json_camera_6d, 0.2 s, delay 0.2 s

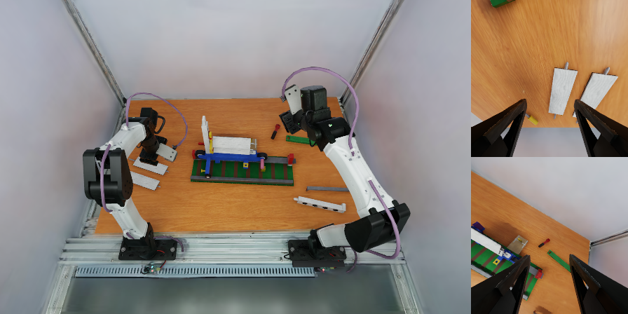R 191 -152 825, -14 -37 92, 86 -51 -7, 57. L -324 -4 1013, -5 40 91, -25 88 -40, 71. Camera 944, 0 -52 -85
{"right": {"position": [0.191, -0.152, 0.825], "rotation": [-0.493, -0.779, -0.387, 0.858, -0.509, -0.070], "gripper": 0.057}, "left": {"position": [-0.324, -0.004, 1.013], "rotation": [0.966, 0.254, -0.055, -0.255, 0.880, -0.401], "gripper": 0.071}}

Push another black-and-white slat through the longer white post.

{"right": {"position": [0.239, -0.134, 0.788], "rotation": [-0.267, -0.896, -0.356, 0.958, -0.287, 0.004], "gripper": 0.057}, "left": {"position": [-0.339, 0.023, 1.027], "rotation": [0.932, 0.358, -0.062, -0.344, 0.813, -0.470], "gripper": 0.071}}
